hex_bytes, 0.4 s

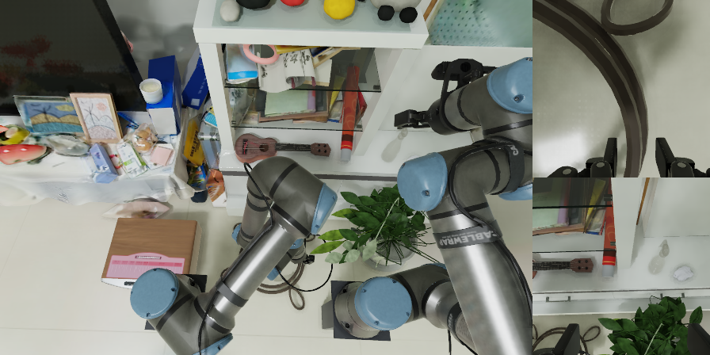R 360 578 442, 3 88 47, 100 0 -6, 87. L 147 1332 290, 20 98 -4, 96 -20 -19, 36. Camera 1426, 0 88 47, 100 0 0

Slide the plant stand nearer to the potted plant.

800800800800800800004802800839800800800975
